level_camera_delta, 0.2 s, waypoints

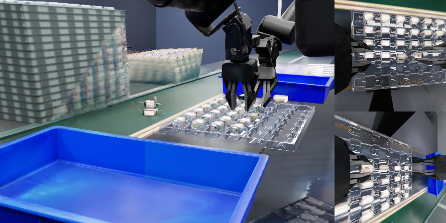R 293 222 1146, -28 78 -55, -89 -1 45, 26. L 196 188 950, 10 97 20, 89 0 -45, 30. Camera 264, 0 21 98, 100 0 0

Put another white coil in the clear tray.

R501504499500500500474 L500500500500500500499
